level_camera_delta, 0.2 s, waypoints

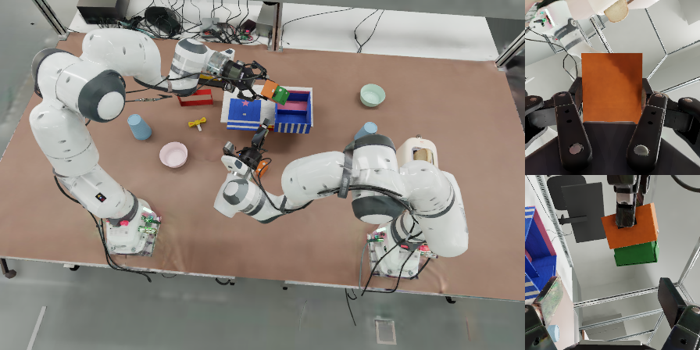R 33 890 589, 43 -18 88, 2 -98 -21, 85. L 38 838 698, 90 14 -41, 43 -49 76, 54. Camera 1190, 2 92 40, 100 -2 0

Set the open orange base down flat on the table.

R514485510500478476500 L500500500500500500460
